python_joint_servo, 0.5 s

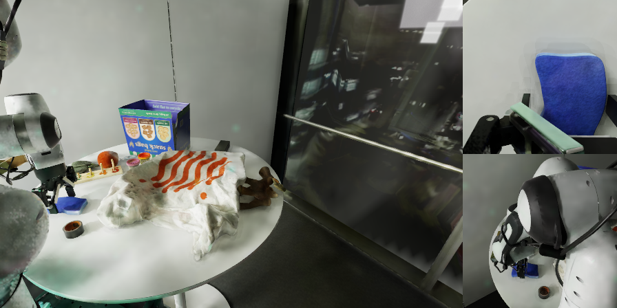R joints 25 11 22 -146 -12 155 124, 295 344 16, 0 0 -100, 91 40 0, 80. Camera -23 -373 497, 82 36 -44, 41 -91 2
arm.servo_j([0.441, 0.191, 0.387, -2.549, -0.203, 2.710, 2.158])
arm.gripper.move(0.080)

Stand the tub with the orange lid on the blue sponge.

arm.servo_j([0.394, 0.125, 0.397, -2.490, -0.120, 2.594, 2.038])
